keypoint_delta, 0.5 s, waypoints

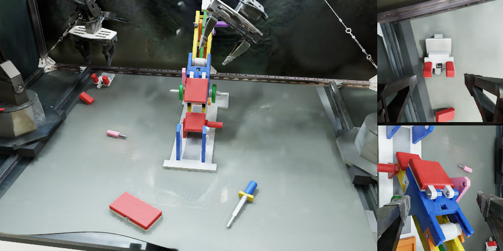R 63 361 858, -54 71 -46, -82 -57 7, 66. L -296 495 1102, 5 98 17, 94 1 -34, 66. Camera 587, 0 56 83, 100 0 0

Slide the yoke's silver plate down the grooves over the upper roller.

R500500500504503500497498500 L497524501500501494491499494
